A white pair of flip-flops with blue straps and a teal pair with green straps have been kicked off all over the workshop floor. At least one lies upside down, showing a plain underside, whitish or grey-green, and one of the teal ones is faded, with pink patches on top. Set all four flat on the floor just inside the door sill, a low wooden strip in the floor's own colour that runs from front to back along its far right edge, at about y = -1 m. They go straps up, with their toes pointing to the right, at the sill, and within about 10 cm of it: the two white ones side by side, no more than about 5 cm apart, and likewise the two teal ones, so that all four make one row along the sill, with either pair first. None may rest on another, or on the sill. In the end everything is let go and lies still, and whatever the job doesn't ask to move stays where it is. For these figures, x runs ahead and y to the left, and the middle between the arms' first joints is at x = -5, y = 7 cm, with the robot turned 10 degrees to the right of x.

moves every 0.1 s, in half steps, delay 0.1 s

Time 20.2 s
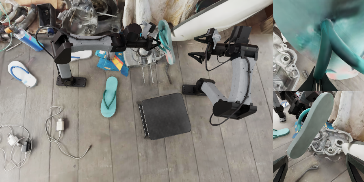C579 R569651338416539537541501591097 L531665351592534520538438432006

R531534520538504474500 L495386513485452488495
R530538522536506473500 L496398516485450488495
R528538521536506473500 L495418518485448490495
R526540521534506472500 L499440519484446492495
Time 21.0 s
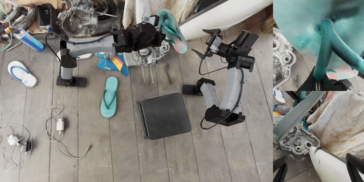C579 R575649345426531560535442574097 L533648350573542553565433463006

R513548518531506473500 L489476517491444478495
R508550518531506475500 L487484517492444476495
R505550515529506475500 L487494518495444474495
R503550514528506476500 L484502520495446473495
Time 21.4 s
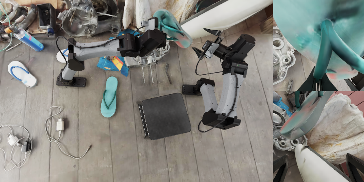C579 R576650347430523568527420554097 L534647350561540568567429481006

R501548515530508477500 L484512520496448471495
R500548517531508480500 L484516520499450470495
R497546518529510481500 L485520518499456470495
R499544521523512483500 L485524516501460470495
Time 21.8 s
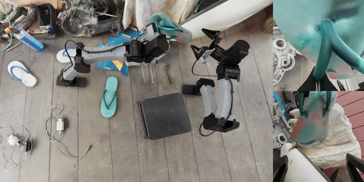C579 R574649348430511571516406531097 L533651352549535580562422497006

R503544520511512489500 L487512512500470477495
R502542524507514492500 L486520510502476484495
R498540523507514492500 L488526508502480488495
R496540522507514494500 L489530507501484492495
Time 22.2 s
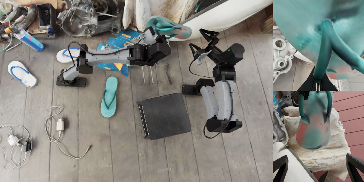C579 R571649349431504572511402516097 L533653353542530586553415504006

R500542523502514494500 L490534505501486496495
R501542526497514497500 L492536505501490496495
R499542525495514496500 L492536503501492498495
R502546524491514496500 L490530503500492500495
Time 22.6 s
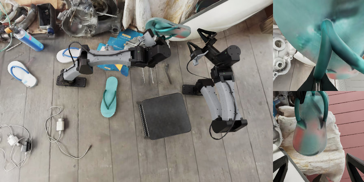C579 R569648349431499572510401508097 L533656353539528588550413505006

R503550525488514498500 L489518502501494498495
R503550527488514498500 L490518503501494498495
R503550525488512498500 L489518502
R509550522486512497500 L489506502
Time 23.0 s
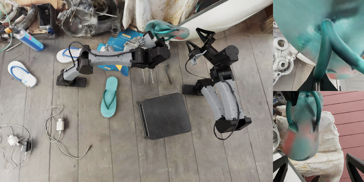C579 R567648350432498573510401506097 L533659353539528588550413506006

R510550519486512497500 L489504502
R508548518488510498500 L489504502
R509548516488510498500 L489502502
R509548516486508497500 L489502502
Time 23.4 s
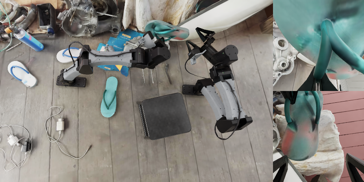C579 R567648350433498574510401506097 L533659353538528588550414506006

R507548515486508497500 L489502502
R507548515488508498500 L490502503
R507548515488508498500 L489502502
R507548515486508497500 L489500500
R507548515486508497500 L490502503
R507548515488508498500 L490502503
R507548515488508498500 L489500502
R500500500500500500500 L500500500500500500495
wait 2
R503502503
R503502503
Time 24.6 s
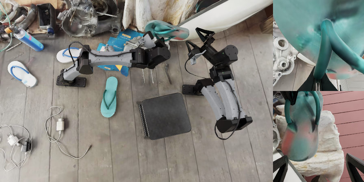C579 R567648350432498573510401506097 L533660353538528588550414506006

R503502503
R495512509497506501500
R486522514494510504500
R479538526490516505500
R480560542483524506500
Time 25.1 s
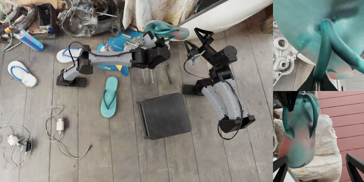C579 R563645349430494571512401503097 L533660353538528588550414506006

R484578554477526504500
R490582556476528502500
R499570547478524500500
R500560539483520500500
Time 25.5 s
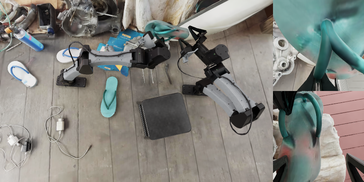C579 R558649354433494574515401505097 L533660353538528588550414506006

R502552533485516499500
R501552532486514497500
R503552527484512496500 L503502497
R503548525486512497500 L505500493
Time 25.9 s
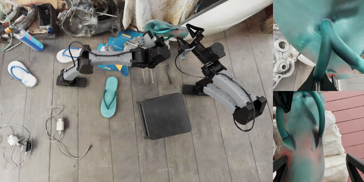C579 R555650358435494576516402506097 L532660355536528589550414506006

R503544525488512498500 L506498489
R503542527488512498500 L507498488
R503542525487512495500 L508498486498506499495
R504540523487512495500 L508498484496506499495
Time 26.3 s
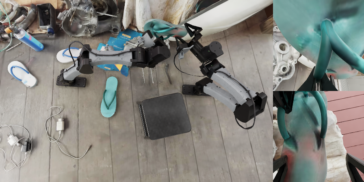C579 R554651359435494576516402507097 L531660356535527590551414506006

R507532520491512496500 L509496482497506497495
R512528519493514497500 L511492483498508495495
R513524518493514497500 L512490481498508495495
R513526516493514497500 L512492481498508495495
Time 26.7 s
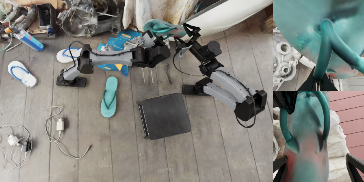C579 R553652360435496576516402508097 L531660356534527590552415506006

R513526516493514497500 L510494480497508497495
R513526516491514496500 L510494480497508497495
R513526516491512496500 L510494480497508497495
R513526516493512497500 L510494480497508497495
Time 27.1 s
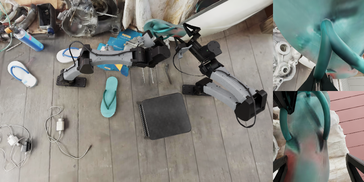C579 R553652360435496576516402508097 L531660356534527590551414506006

R513526516493512497500 L510494480497508497495
R513526516491512496500 L510494480497508497495
R513526516493512497500 L509494482497508497495
R511526515493512497500 L509494482497506497495
R511526515493512497500 L508494484497506497495
R513526516493512497500 L506494483497506497495
R513526516493512497500 L506494483497506497495
R513526516493512497500 L506494483497506497495
R513526516493512497500 L506494483497506497495
R513526516493512497500 L506494483497506497495
R512526513493512497500 L506494483497506497495
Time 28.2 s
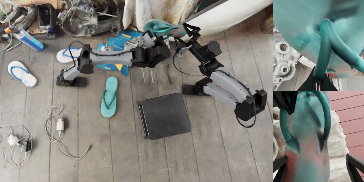C579 R553652360435496576516402508097 L531660356535527590551414506006

R512524513493512497500 L508494484497506497495
R513522511494510498500 L508492486497506497495
R513520511495510496500 L508492486497506497495
R511520511495510496500 L508492486497506497495
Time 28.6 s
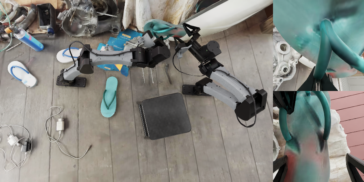C579 R553653360436496576516402509097 L531661356535527590551414506006

R511520511495510496500 L506492485497506497495
R511520511495510496500 L506492485497506497495
R511520511495508496500 L506492485499506497495
R511520511495508496500 L506492485
R512518509495508496500 L505492487
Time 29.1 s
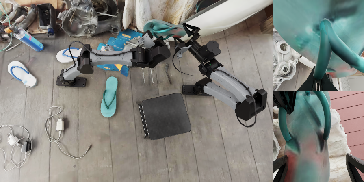C579 R553653360436497577516402510097 L531661356535527590551414506006

R512516509497508497500 L505490487499506497495
R512516509497508497500 L506488485
R512516509497508497500 L505488487
R511516506497508497500 L505488487
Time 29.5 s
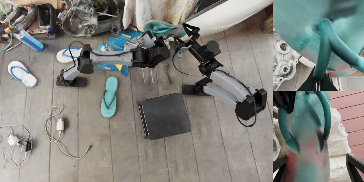C579 R553654361436497577516402510097 L532661356535527590551414506006

R511516506497508497500 L505486487
R511516506497508497500 L503486486
R512514507497508497500 L505486487
R511516506497508497500 L505486487
R511514506497506497500 L503486486
R511514506497506497500 L503486486
R511514506497506497500 L503488486
R509524504497506497500 L503486486
R506534500497506497500 L502486488
R504544500497506497500 L502486488
R504550501497506497500 L502484488
R503546503495504496500 L502482488
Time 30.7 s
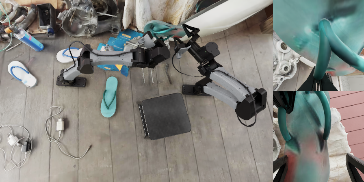C579 R553655360438495578518402508097 L532662356536528589551414506006

R503546510491504495500 L502480488
R505546515489504494500 L502480488
R506544513489504494500 L502480488
R507542515489504494500 L502480488
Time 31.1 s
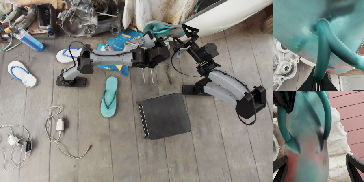C579 R553656361438494578518402507097 L532663356536528589552415506006

R508538518491502495500 L499478491
R510534519493502495500 L494476500
R511528515495504496500 L491474507503494497496
R512524513495504496500 L488474510503492497496
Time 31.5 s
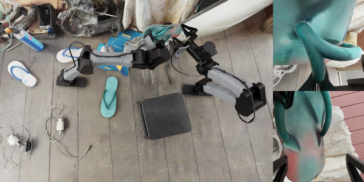C579 R553658363437497578517402510097 L534663353540530587552415506004

R513522511495506496500 L488472510504492495497
R512518509497506497500 L489468511505492493497
R512516509499506497500 L489468511505492493497
R512516507497506497500 L489468513505492493497
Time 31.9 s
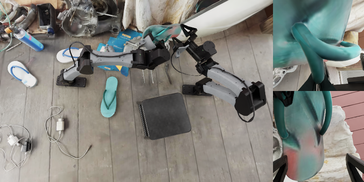C579 R552659364437497578517402510097 L534664353540531586553415506004

R512516507497506497500 L489468511505492493497
R512518507497506497500 L489468511505492493497
R512520507497506497500 L489468513505492493497
R512518507497506497500 L489468511505492493497
R512518507497506497500 L489468511505492493497
R512518507497506497500 L489468513505492493497
R512516507497506497500 L489468513505492493497
R512516507497506497500 L489468513504492495497
R512516507497506497500 L489468513504492495497
R515512493493502497500 L489468513505492493497
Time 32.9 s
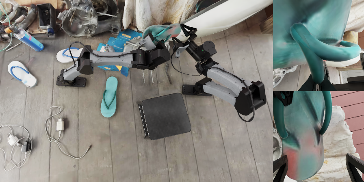C579 R552659364437497578517402510097 L534664353540531586553415506004

R518506481490496498500 L489468513505492493497
R508504478481486504500 L475458503503500497497
R491502479477474510500 L458446499504506501497
R483492478475468514500 L437436497504512506497
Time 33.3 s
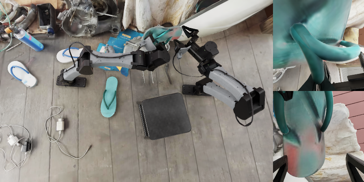C579 R555662362436504576515403519097 L534666350543533584554416505004

R480480480479468516500 L433424496507514505497
R486478482487476512500 L444426500508510501497
R489486485488480510500 L451436501508508501497
R494494487486486508500 L456448503506506500497
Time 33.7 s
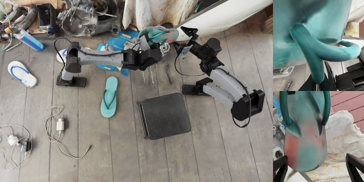C579 R553661359426508566518407532097 L527662347550536579558419500004

R493490489489486507500 L458452503506506500497
R484474479495482509500 L454476536511494506497
R481466478498478512500 L453502561512484513497
R479462475498476512500 L452514570511482515497
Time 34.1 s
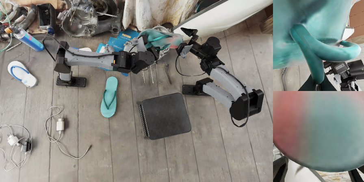C579 R555665360427515567518410540097 L526653335563535569553415494004

R478460473498476512500 L450510569512482513497
R476460472498476512500 L450498571511480511497
R476462472499476513500 L450490571512480509497
R478460473500476511500 L450492571512478507497
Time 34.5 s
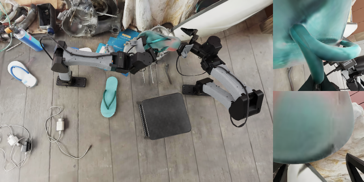C579 R555665360425516564519412544097 L524656334565537567556417492004

R479462475501478509500 L453498572512478509497
R479462475503480510500 L461500575512476509497
R479462477505482510500 L463500576512474509497
R481464478505482508500 L463500576512474509497
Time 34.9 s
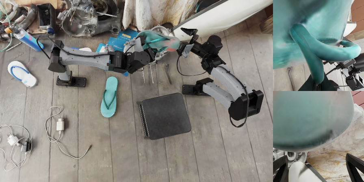C579 R555665359424516563519413545097 L523655334566537565556417491004

R481464478505482508500 L462500578512474507497
R481464478505482508500 L462500578512474507497
R481464478505482508500 L462500578512474509497
R481464478505482508500 L462498578512474507497
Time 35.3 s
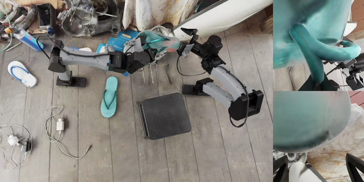C579 R555665359424516562519413546097 L523655334566537565556418490004

R481464478505482508500 L465498576512472507497
R481464478505482508500 L462498578512472507497
R484468481506484507500 L464496578512472507497
R487476484505488504500 L463498580512472507497
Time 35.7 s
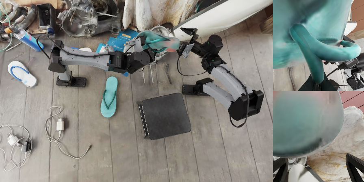C579 R553663358421514560520413546097 L523655334566537565556418490004

R492486488503492503500 L463498580512472507497
R493490491501494503500 L462498578512472507497
R495492492 L462498578512472507497
R495492492 L462498578512472507497
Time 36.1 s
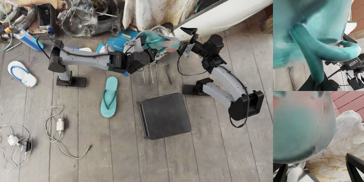C579 R553661357420513558520413546097 L523655334566537565556418490004

R494492493 L463498580512472507497
R494492493 L463498580512472507497
R496492494 L464498572512474507497
R496492494 L467498565512474507497
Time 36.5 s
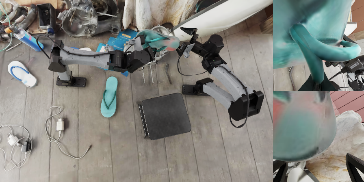C579 R553661357420513558520413546097 L522655335566537566556418490004

R494492493 L465498564512476507497
R496492494 L468498563511476506497
R496492494 L466498562511476506497
R496492494 L468496563511476506497
R496492494 L468496563511476506497
R496492494 L468496563511476504497
R496492494 L468496563511476504497
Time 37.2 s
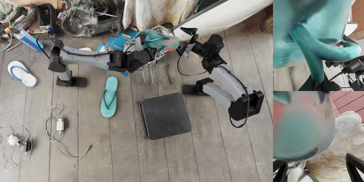C579 R553661357419512558520413546097 L522655335565537566557418490004

R497496497 L468496563511476506497
L468496563511476504497
L468494563511476504497
R500500500 L500500500500500500497
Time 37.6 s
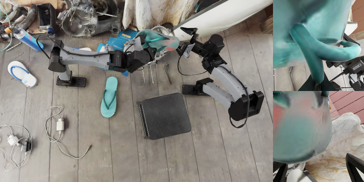C579 R552660357419512557519413546097 L522656335565537566557418490004

hold
L496498511
L489496530504490500497
L483494545506484500497
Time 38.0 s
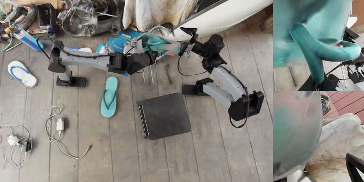C579 R552660356418512556519413546097 L524656330570539560556418488004

L483496540506484502497
L483498540506484502497
L483498540506484502497
R511506506 L478494536506484502497
R520510510 L473490532506482502497
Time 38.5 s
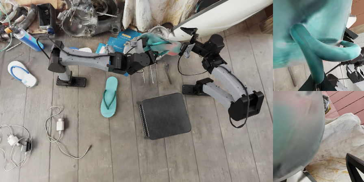C579 R553660357418511557520413545097 L524656330570538560555417488004

R521514508 L468486535507480503497
R513518501 L461482541508476501497
R504518495 L460482549510474502497
R500518496 L457486557510472502497
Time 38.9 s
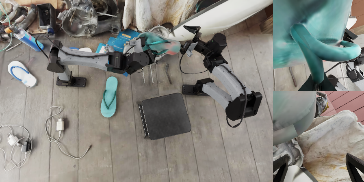C579 R556660359419510558521413545097 L523654331569538562556418489004

R500518496 L458494565511470504497
R499520497 L459500574513468505497
R501518498 L461504579512466507497
R501518498 L462504584512466507497
